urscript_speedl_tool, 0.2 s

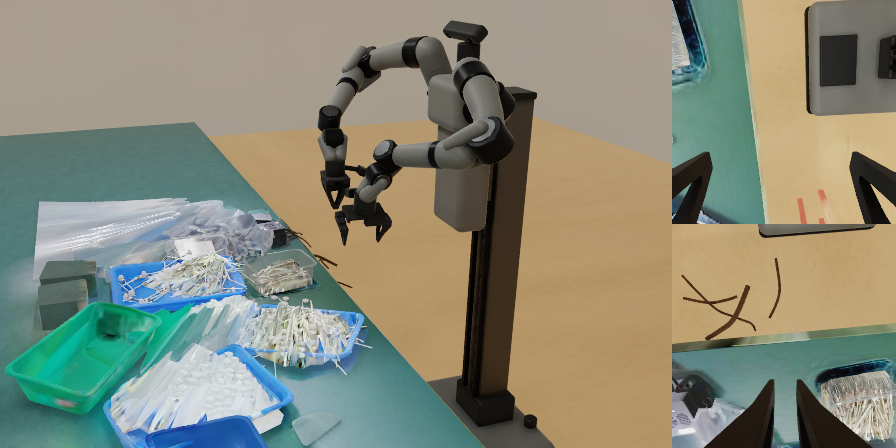R -2 664 1981, 0 100 1, 25 1 -97, 14. L 66 686 1761, -7 97 24, 96 0 27, 89. Base. Camera 833, 0 34 94, 100 0 0

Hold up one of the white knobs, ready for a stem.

speedl(in_tool([0.000, 0.000, 0.000, 0.00, 0.00, 0.00]), a=5) # right
rq_move(212) # right
speedl(in_tool([0.000, 0.000, 0.000, 0.00, 0.00, 0.00]), a=5) # left
rq_move(3) # left
set_base([0.050, 0.005, 0.00])
